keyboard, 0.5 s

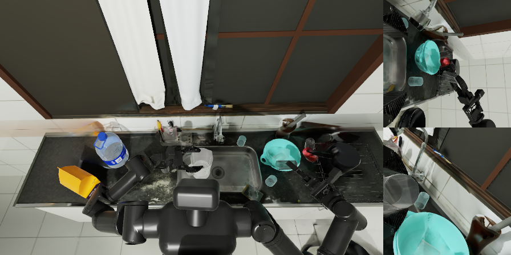R 517 1056 434, -39 38 84, 63 77 -5, 51. L 30 1002 450, 96 24 13, 12 8 -99, 83. Camera 1321, -2 84 54, 100 2 0

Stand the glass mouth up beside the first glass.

R> a72 r5 s5 i6 q5 j20 x41 L> d43 r16 s11 i4 e7 l6
